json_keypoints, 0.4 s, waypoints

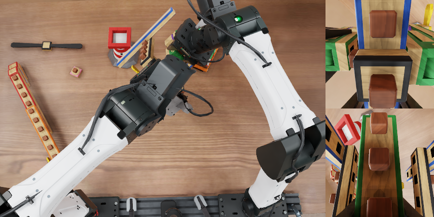R 397 -27 250, 25 51 -82, -45 -69 -57, 31. L 330 33 281, 77 -3 -63, -42 73 -54, 31. Camera 27 25 885, 31 -2 -95, -3 -100 1
{"right": {"points": [367.4, -88.6, 348.5, 408.8, -9.6, 264.2, 385.7, -44.7, 235.4]}, "left": {"points": [237.3, 36.6, 357.0, 319.2, 51.9, 267.0, 340.7, 14.9, 294.7]}}

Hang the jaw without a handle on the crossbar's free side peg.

{"right": {"points": [353.4, -89.8, 360.6, 388.3, -18.6, 270.0, 379.4, -32.1, 258.2]}, "left": {"points": [236.8, 36.3, 353.8, 327.2, 47.8, 275.1, 336.0, 33.2, 285.6]}}
